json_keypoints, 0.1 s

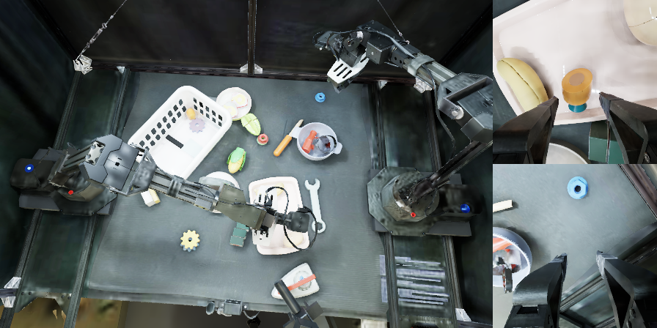R 316 -278 130, 1 0 -100, 73 -68 1, 31. L -64 -74 38, 23 -19 -95, -97 7 -25, 42. Camera -249 -24 942, 34 2 -94, 6 -100 0
{"right": {"points": [314.7, -277.6, 250.1, 297.0, -260.6, 129.9, 334.2, -295.4, 130.3]}, "left": {"points": [-91.9, -51.4, 152.5, -94.4, -71.9, 30.3, -34.1, -76.2, 45.7]}}

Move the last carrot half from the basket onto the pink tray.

{"right": {"points": [314.6, -277.6, 249.9, 296.4, -260.2, 129.7, 334.6, -296.0, 130.1]}, "left": {"points": [-91.2, -46.8, 178.6, -91.6, -68.0, 56.3, -30.7, -68.8, 72.5]}}
